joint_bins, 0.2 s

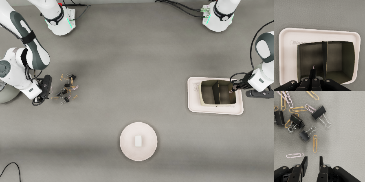R joints 3 18 -4 -136 3 154 -90, 505 -533 50, 0 0 -100, 100 -4 0, 28. L joints -11 8 12 -134 -21 139 17, 510 501 141, 0 -21 -98, 0 -98 21, 2. Camera 835 42 1035, -34 -4 -94, -1 100 -4

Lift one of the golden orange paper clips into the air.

129 129 128 128 128 129 128 80 128 129 128 128 127 129 129 0
